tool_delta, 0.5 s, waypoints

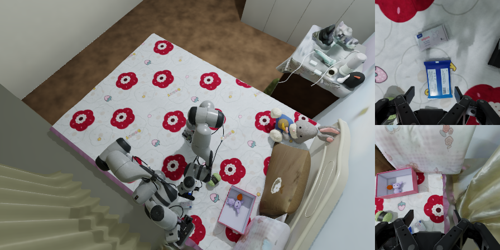R -3 1297 -97, 39 88 -29, -61 1 -80, 90. L 17 1630 183, 1 100 1, -95 1 30, 89. Camera 1729, 0 91 41, 100 0 0

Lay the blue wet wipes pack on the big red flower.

L492509579498501490501
